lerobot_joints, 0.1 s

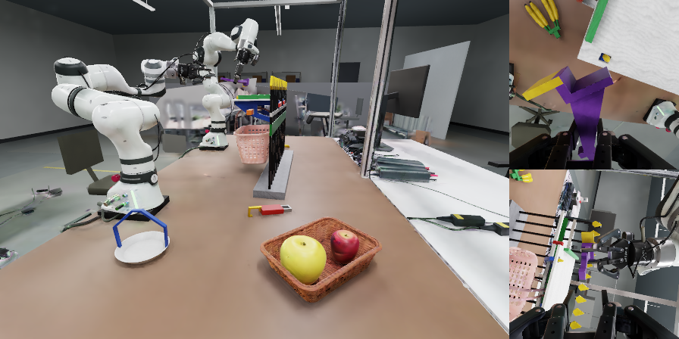R joints -7 -75 75 -112 -3 135 -28, 87 100 542, 96 25 -10, 5 22 97, 38. L joints -32 -27 -10 -117 -26 89 -59, 225 174 507, -28 -27 -92, 36 -92 16, 26. Camera 556 -1301 454, -14 94 -32, 99 14 0
{"right_j1.pos": -7.0, "right_j2.pos": -75.2, "right_j3.pos": 75.1, "right_j4.pos": -112.4, "right_j5.pos": -2.7, "right_j6.pos": 135.0, "right_j7.pos": -28.5, "right_grip.pos": 43, "left_j1.pos": -32.0, "left_j2.pos": -26.6, "left_j3.pos": -10.1, "left_j4.pos": -116.8, "left_j5.pos": -25.9, "left_j6.pos": 88.5, "left_j7.pos": -58.7, "left_grip.pos": 29}

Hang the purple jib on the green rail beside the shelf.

{"right_j1.pos": -7.0, "right_j2.pos": -75.2, "right_j3.pos": 75.1, "right_j4.pos": -112.4, "right_j5.pos": -2.7, "right_j6.pos": 135.0, "right_j7.pos": -28.5, "right_grip.pos": 44, "left_j1.pos": -32.7, "left_j2.pos": -24.2, "left_j3.pos": -10.7, "left_j4.pos": -113.1, "left_j5.pos": -27.8, "left_j6.pos": 88.8, "left_j7.pos": -60.2, "left_grip.pos": 0}
